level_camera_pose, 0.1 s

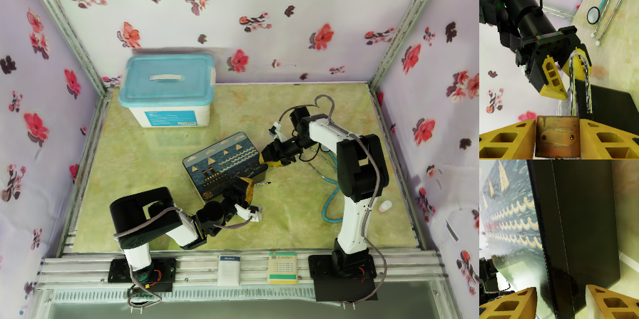R 86 880 487, -77 61 -17, 58 79 21, 34. L 31 843 386, 64 8 77, 15 96 -23, 29. Camera 960, 0 87 49, 100 0 0
R522720372423561483558579521034 L508711346564508577515596477029

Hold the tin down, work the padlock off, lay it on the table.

R524724369426564479562577516033 L504717347560517578505597475000
